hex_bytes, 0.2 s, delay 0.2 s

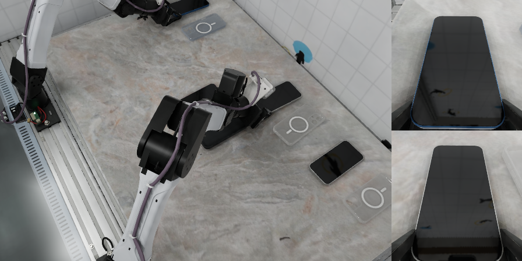R 198 819 603, 71 54 45, 53 1 -85, 71. L -77 819 1023, 71 52 47, 55 1 -83, 71. Camera 832, 0 85 53, 100 0 0

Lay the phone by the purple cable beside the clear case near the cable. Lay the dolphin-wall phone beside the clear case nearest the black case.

7FE8047FD8008008004457F87FC80B7EB8147F542A
